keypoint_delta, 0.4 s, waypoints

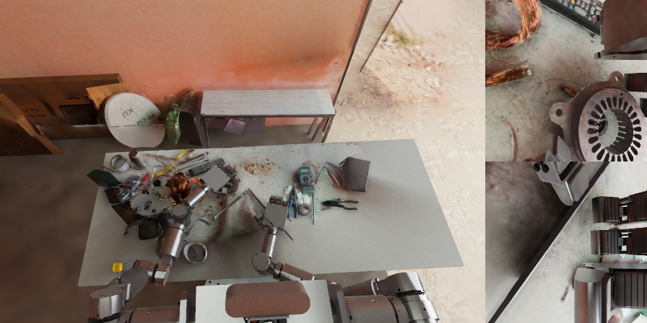R 127 1283 407, -4 98 22, -71 12 -69, 14, tips -60 -78 126, -60 -96 120, -36 -112 119, -6 -90 64. L -107 1262 534, -2 99 -10, 25 10 96, 83, tips -57 71 137, -88 181 129, -52 181 130, -11 105 32. Camera 1298, -1 88 47, 100 1 0

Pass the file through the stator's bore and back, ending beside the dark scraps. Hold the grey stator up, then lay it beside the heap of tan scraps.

R489497489506498505497500496t500501501i499499501m499498502r500500500 L501501500497499496500500504t500501500m500501500
